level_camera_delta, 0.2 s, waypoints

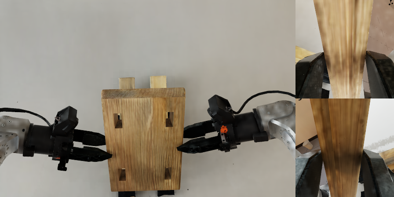R 61 754 142, -96 22 -18, -3 56 83, 26. L -74 764 131, 97 22 -10, 5 -56 -83, 26. Camera 948, 0 96 28, 100 0 0

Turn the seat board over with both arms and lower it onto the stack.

R500481487538500501474 L500481490539501501474
